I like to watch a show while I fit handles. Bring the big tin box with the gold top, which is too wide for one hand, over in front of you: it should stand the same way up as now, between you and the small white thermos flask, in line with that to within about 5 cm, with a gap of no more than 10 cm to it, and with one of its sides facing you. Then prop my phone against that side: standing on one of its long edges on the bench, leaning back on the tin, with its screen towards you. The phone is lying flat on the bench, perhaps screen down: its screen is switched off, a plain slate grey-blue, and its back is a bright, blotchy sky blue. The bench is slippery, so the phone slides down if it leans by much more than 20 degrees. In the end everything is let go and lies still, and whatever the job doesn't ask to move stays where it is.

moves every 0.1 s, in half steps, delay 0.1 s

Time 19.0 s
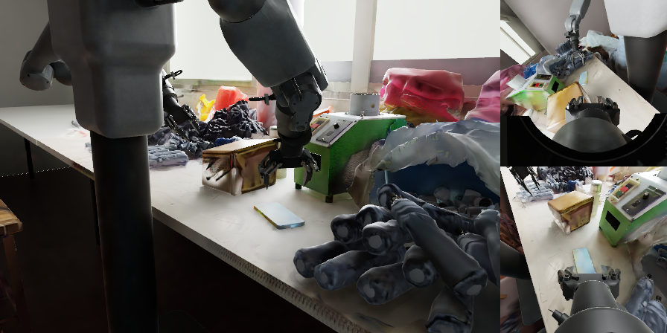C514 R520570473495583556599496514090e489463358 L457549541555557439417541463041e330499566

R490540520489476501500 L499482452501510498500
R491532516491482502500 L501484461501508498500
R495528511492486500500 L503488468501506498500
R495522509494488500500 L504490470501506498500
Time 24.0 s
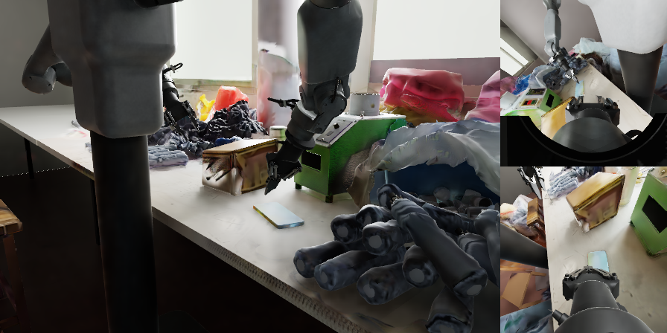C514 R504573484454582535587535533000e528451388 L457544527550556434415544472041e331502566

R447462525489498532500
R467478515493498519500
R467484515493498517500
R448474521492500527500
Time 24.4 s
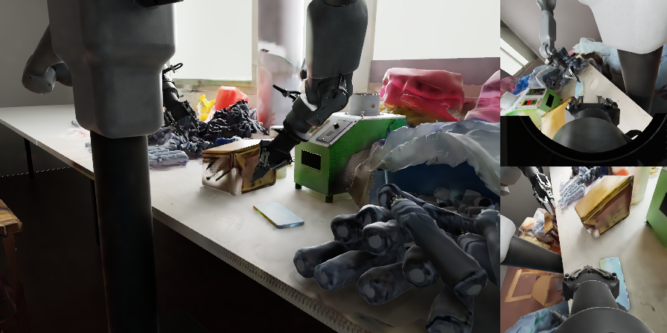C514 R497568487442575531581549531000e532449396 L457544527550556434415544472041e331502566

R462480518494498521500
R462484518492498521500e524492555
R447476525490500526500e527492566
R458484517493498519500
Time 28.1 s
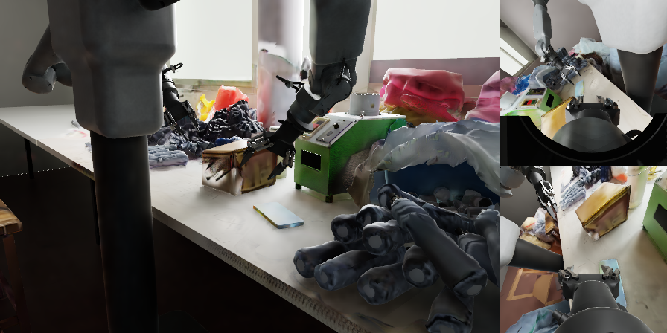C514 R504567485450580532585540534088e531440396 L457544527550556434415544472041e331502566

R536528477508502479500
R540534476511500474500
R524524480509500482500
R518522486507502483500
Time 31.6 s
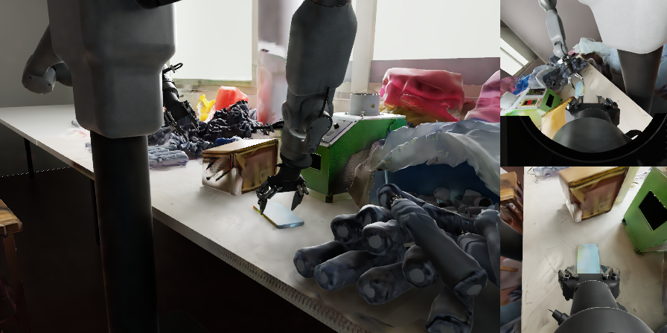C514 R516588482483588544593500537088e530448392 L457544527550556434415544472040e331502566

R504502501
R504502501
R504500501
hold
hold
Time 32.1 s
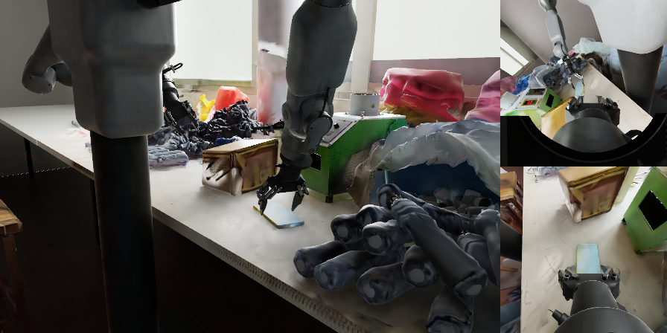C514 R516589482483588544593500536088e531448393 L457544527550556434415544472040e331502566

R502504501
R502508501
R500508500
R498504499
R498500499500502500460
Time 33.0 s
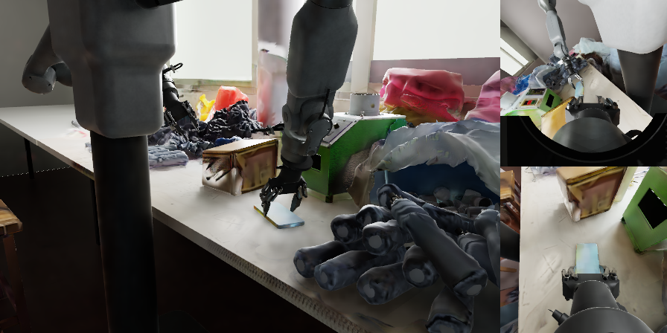C514 R517590482484588544593500536075e531448393 L457544527550556434415544472040e331502566

R498500499500500500460
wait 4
R494478500497500510490
R490458499495500519490
R489444509495502526490
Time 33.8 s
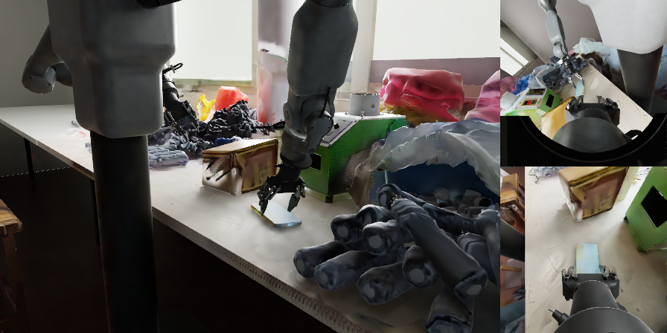C514 R513585481474588540593511536075e531446393 L457544527550556434415544472040e331502566

R486446513491502531490
R474450518489500532490
R471452523489498530490
R458454523491498531490
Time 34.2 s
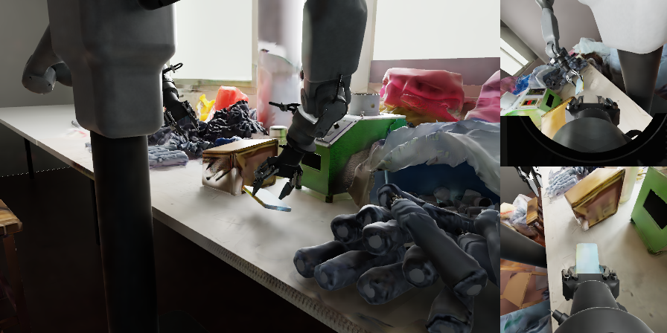C514 R506576483456583535588533534075e532444396 L457544527550556434415544472040e331502566

R450458523491498533490
R445464524489498532490
R445466526489498530490
R462478518493498519490
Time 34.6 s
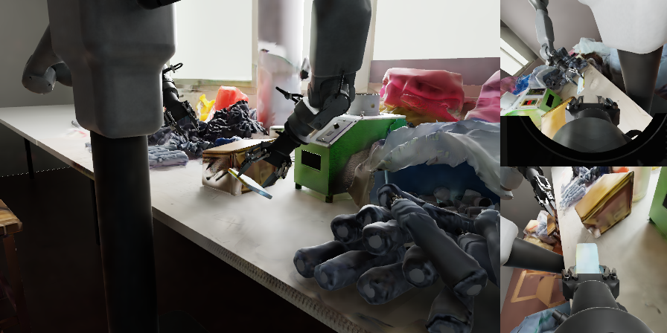C514 R495568487437572529578555531075e536442405 L457544527550556434415544472040e331502566

R461480520492498521490
R449472525490500526490
R459480522494498521490e513514535
R456480523494498521490e512518537
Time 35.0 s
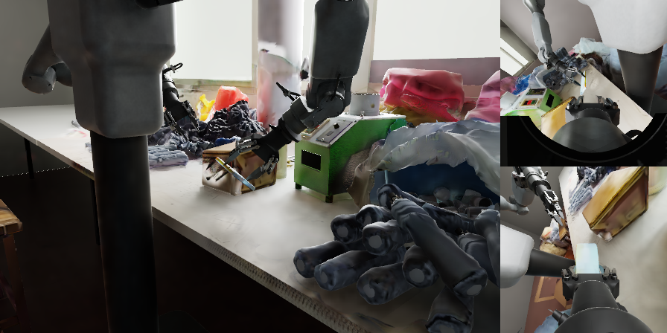C514 R486563491427563525568568528075e539443414 L457544527550556434415544472040e331502566

R450474530492500527490
R457476525494498521490
R462480525492498521490
R459476528491500524490
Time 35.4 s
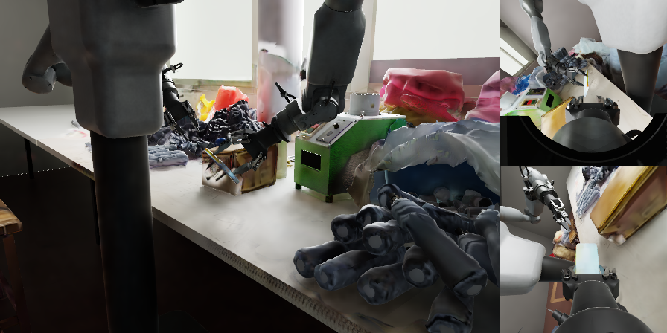C514 R476557496416550522554581523075e542447422 L457544527550556434415544472040e331502566

R461478526494500521490
R457472536494498521490
R447458549492498527490
R462470537495498517490
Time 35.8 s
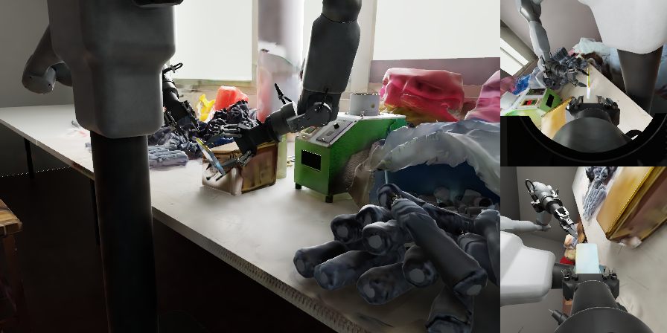C514 R468552503410538520542589519075e543450429 L457544527550556434415544472040e331502566

R486492513
hold
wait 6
L510510486
L517518476499502502500
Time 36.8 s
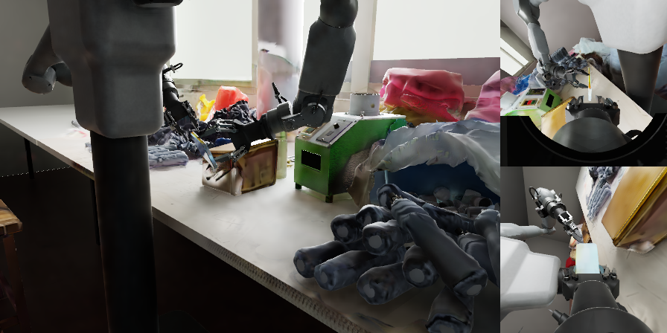C514 R466551504409536519540590518075e543451433 L458545526550556435415544472040e332503566

L520520472
L515516483
L510514486
L510514488
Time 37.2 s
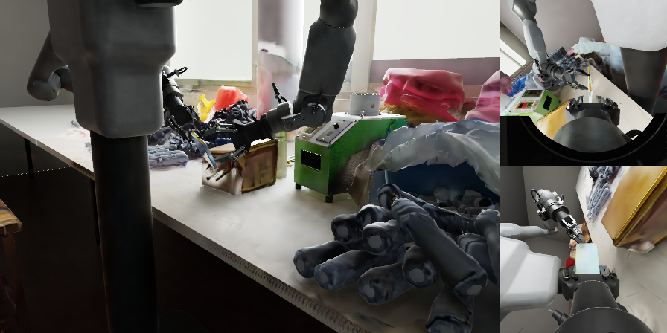C514 R466551504409536519540590518075e543451433 L461548521549556434414543473040e336508564

L509512490
L507510491
L506510493
L506510493
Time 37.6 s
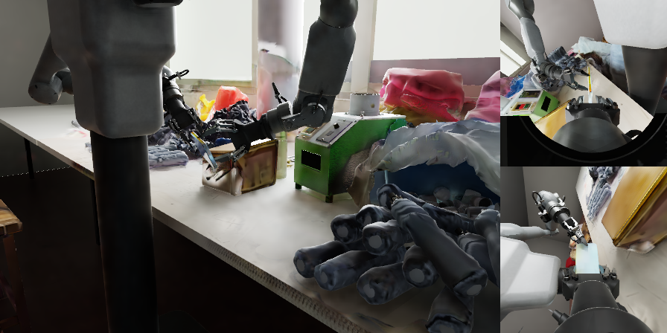C514 R466551504409536519540590518075e543451433 L463550519549556434414543473040e337510563

L507508496
L505506495
L504506499500500500460
L502504501500500500460
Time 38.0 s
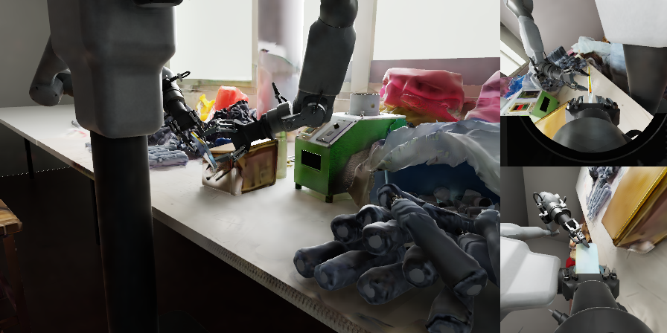C514 R466551504409536519540590518075e543451433 L464551518549556433414543473029e338511563

L501502502500500500471
L501502502500500500490
L501500502500500500490
L499500502500500500490
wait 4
R500500500500500500515
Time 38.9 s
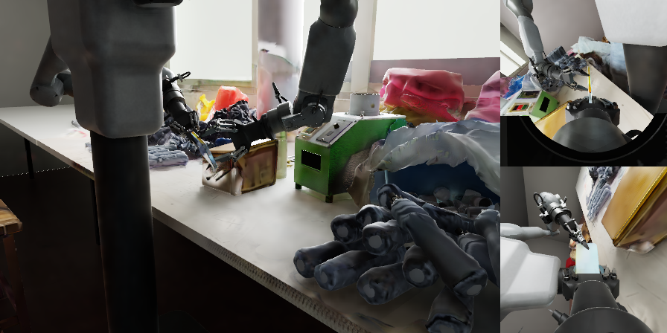C514 R466551504409536520540590518075e543451433 L464551518549556433414543473010e338512563

R500500500500500500515
R500500500500500500513
R500502500501500498505
hold
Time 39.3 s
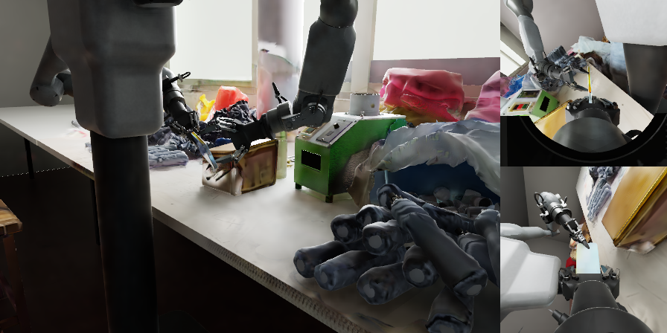C514 R466550504409536519540590519088e543451433 L464551518549556434414543473010e338511563

hold
hold
R515496498
R526492495
R538490492
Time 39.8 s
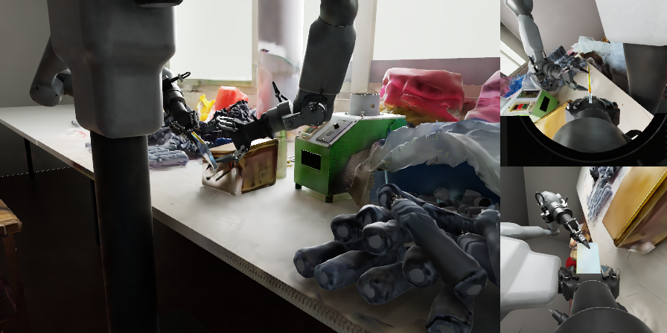C514 R469549504409536519540590519088e543449432 L464551518549556434414543473010e338511563

R542488491
R532482488e498470499 L490514514496496505490
R521478485e497464497 L478528527493492510490
R514470479 L469542545488486520490
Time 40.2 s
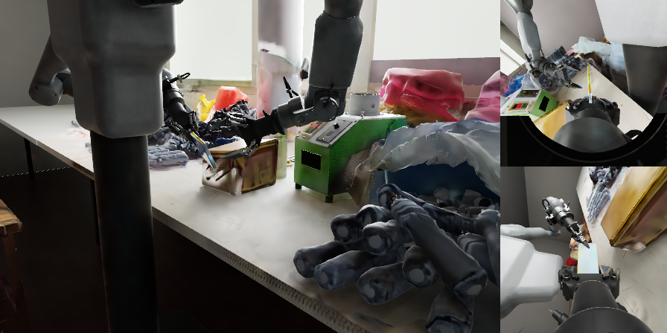C514 R474546502409537520540590519088e543446430 L462553520549556433413540470010e337510563

R515464477 L466544553485482525490
R517464476 L465548557484482527490
R517464478 L465548557484482527490
R510478486e494470498 L470548556484482529490
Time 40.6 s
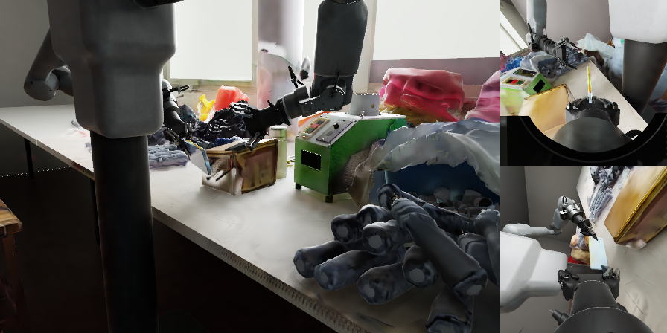C514 R477538497409536520540590519088e541440426 L454562531547556432413517454010e334507564

R504492495e498476516 L475548557482482528490
R497502495 L487548554482482526490
L492550552484480527490
L503546542483482524490
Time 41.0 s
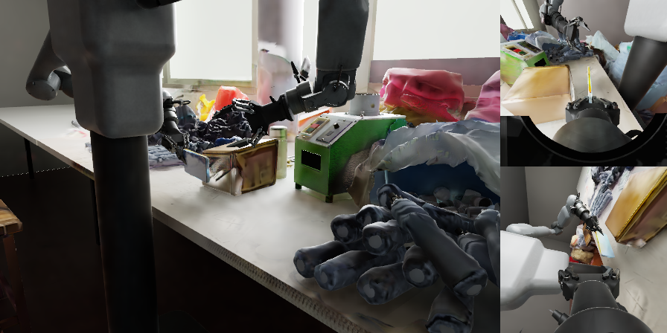C514 R477538497409537520540590519088e541437427 L451570539545557431417498444010e336507565

L509542536486484521490e530512519
Re499490516 L511532526489488516490e525504522
Re498488520 L511528520493494510490
L515522515495496509490
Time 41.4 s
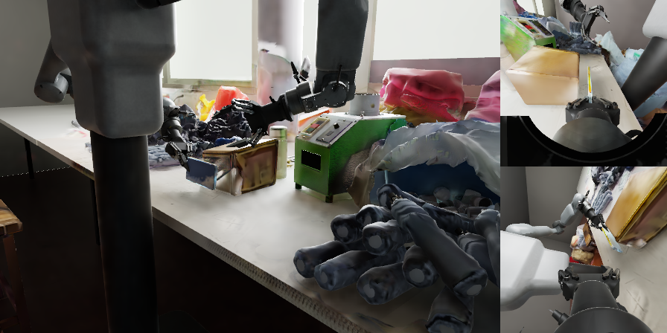C514 R477538496409537520540590519088e541436428 L453577545544556430423484438010e340510567

L514518508496496507490
L512514508497496503490e515500515
L509514507497496503490e512496516
L506512508497498503490
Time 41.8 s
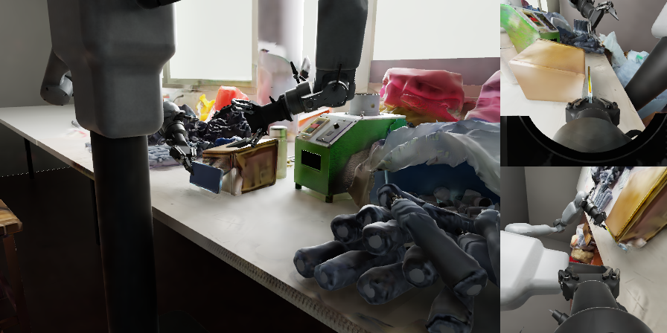C514 R477538496409537519540590519088e541435429 L456580546544556430425480437010e344511569

L507510506497498503490
Re500492515 L509508505497498503490
Re500492515 L507508504497498503490
L505506504e508494515
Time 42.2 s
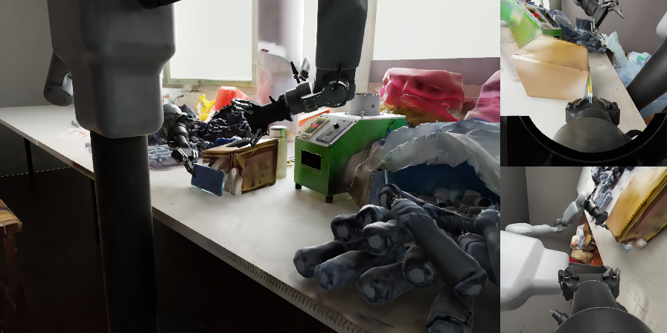C514 R477538496409537519540590519088e541435430 L457581547544556430427478436010e345512570

L501504502e504490516
L499502504
hold
hold
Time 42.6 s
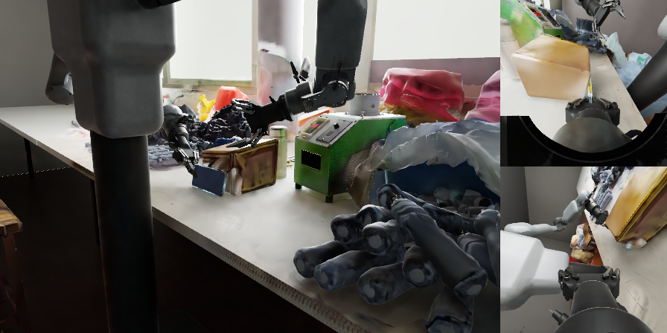C514 R477538496409537519540590519088e541434430 L458582547544555430427477436010e346511571

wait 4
L500502500499500502514
L500502500499500502514
L500502500500500500512
hold
hold
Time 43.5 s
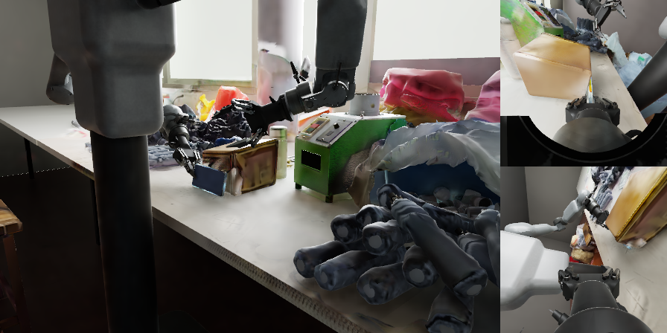C514 R477538496409537520540590519088e541434430 L458582548544556430427477436022e346511572

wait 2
L493492509
L487484517
L478470535
L470458546
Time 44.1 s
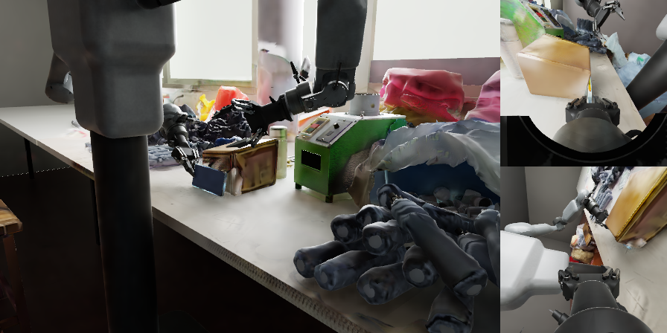C514 R477538496409537520540590519088e541434430 L455579550544555429427476436022e344507573

L466446555e474440534
L463440556e473432536
L466438553502500501540
L470434546502500501540
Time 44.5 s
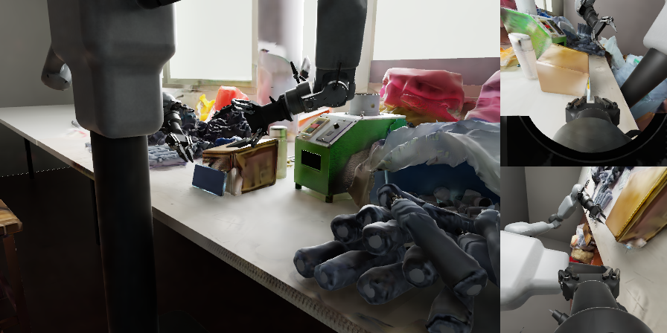C514 R477538496409537520540590519088e541434430 L448568561544555429427476436033e340497578

L476440535502502501540
L482446528500502500537
L490468514500500500525e491458516
L496490505502500499514e495472511
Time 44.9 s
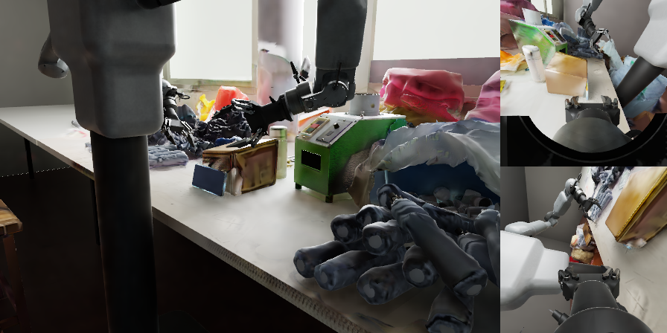C514 R477538496409537520540590519088e541434430 L444558567544556430427476436087e337489582

hold
hold
hold
hold
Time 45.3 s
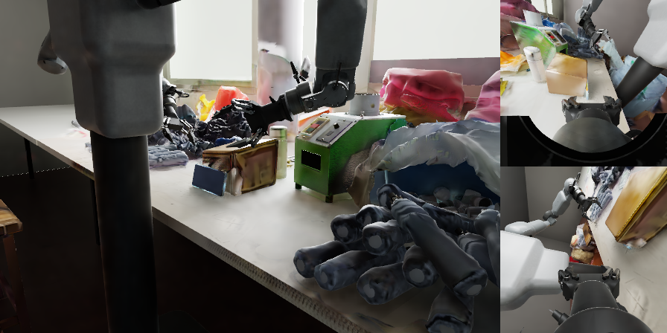C514 R477538496409537520540590519088e541434430 L444558567544556430427477436088e337487582

hold
hold
hold
hold
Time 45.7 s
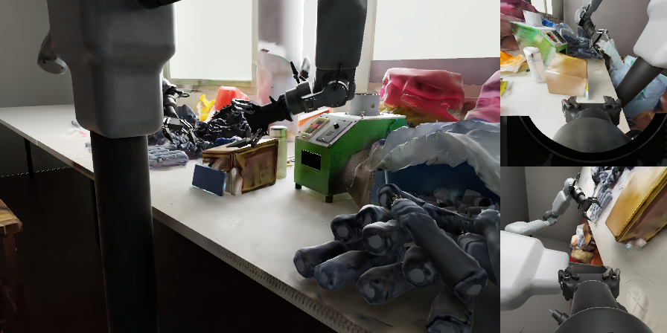C514 R477538496409537520540590519088e541434430 L444558567544556430427477436088e337486582

hold
hold
hold
hold
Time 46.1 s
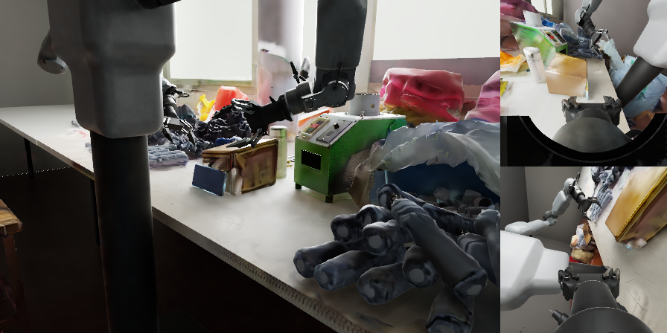C514 R477538496409537520540590519088e541434430 L444558567544556430427477436088e337486582

hold
hold
hold
hold
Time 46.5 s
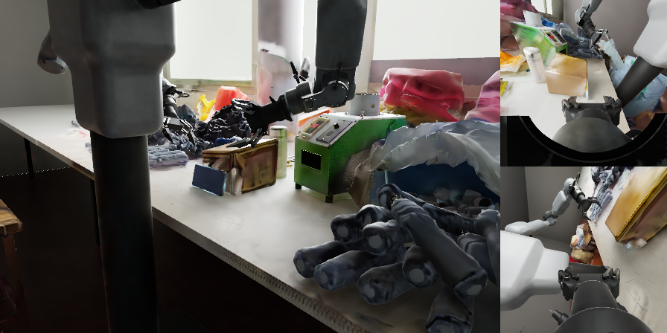C514 R477538496409537520540590519088e541434430 L444558567544556430427477436088e337486582

done
